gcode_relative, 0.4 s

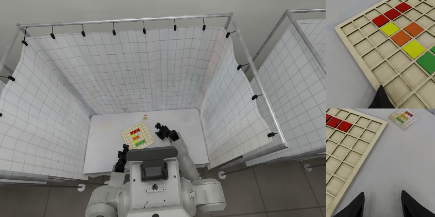R 480 -14 43, 45 57 -68, 76 -64 -3, 46. L 358 239 19, 78 -13 -62, -24 -96 -11, 0. Camera 37 -30 1355, 44 -3 -90, -7 -100 0

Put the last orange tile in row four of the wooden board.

T1 G91 G1 X-9.2 Y-50.0 Z0.2 A2.2 B-0.2 C-16.4 S47.4
